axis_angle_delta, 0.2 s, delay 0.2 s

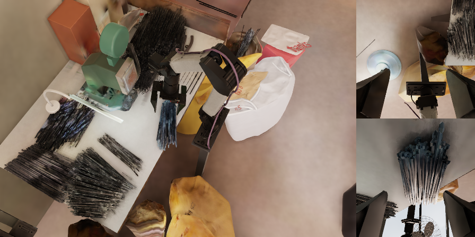R 193 -283 42, 5 22 -97, -92 -36 -13, 86. L 272 356 321, 47 0 -88, 0 -100 0, 87. Camera -101 194 1121, 19 -39 -90, -89 -45 0

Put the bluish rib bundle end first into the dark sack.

right position: 0.1 0.0 -1.1; rotation: 0.17 0.94 0.30 4.6; gripper: 8.7
left position: 0.0 0.0 0.0; rotation: -0.78 -0.28 -0.56 0.1; gripper: 8.7
